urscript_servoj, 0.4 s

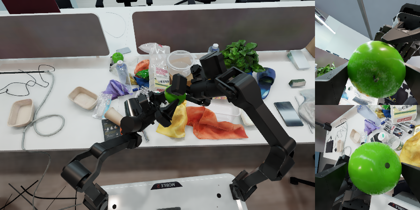R joints 33 92 115 -66 -19 46, 305 -48 355, 41 65 -64, 8 -73 -68, 86. L joints -40 98 50 82 22 -41, 307 -34 343, 35 -78 51, -91 -15 39, 74. Camera -80 45 876, 55 -3 -83, -8 -100 -2
servoj([0.5696, 1.6006, 2.0109, -1.1593, -0.3291, 0.8009]) # right
rq_move(1) # right
servoj([-0.7005, 1.7190, 0.8761, 1.4280, 0.3865, -0.7137]) # left
rq_move(35) # left

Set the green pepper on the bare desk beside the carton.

servoj([0.5671, 1.5932, 2.0070, -1.1539, -0.3276, 0.8011]) # right
rq_move(17) # right
servoj([-0.7007, 1.7189, 0.8762, 1.4293, 0.3866, -0.7137]) # left
rq_move(57) # left
